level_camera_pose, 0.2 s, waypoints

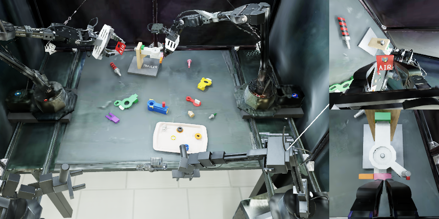R 7 904 1136, -42 90 10, 20 -1 98, 0. L -208 818 1075, 66 57 49, 45 -82 35, 47. Camera 1017, 0 76 65, 100 0 0
R502726534458590510520499598000 L448705519566557549545418535047

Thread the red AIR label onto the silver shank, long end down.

R502726533458590509520499598000 L449697521573545552545412514004
